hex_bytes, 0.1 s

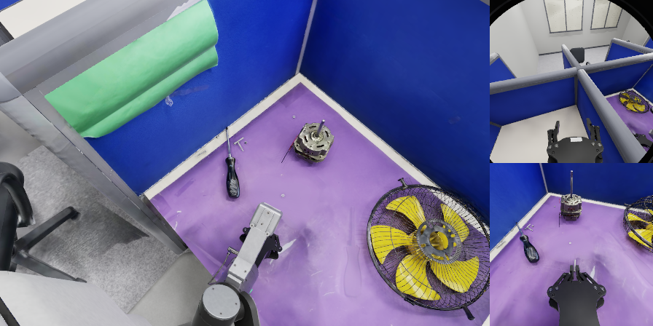R 62 713 153, 39 65 65, 86 -1 -51, 5. L -190 218 537, 71 58 41, 48 3 -87, 70. Camera 748, 1 92 40, 100 -1 0

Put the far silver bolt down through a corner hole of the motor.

8A282E84A8587D075BFFF800800800800800800000
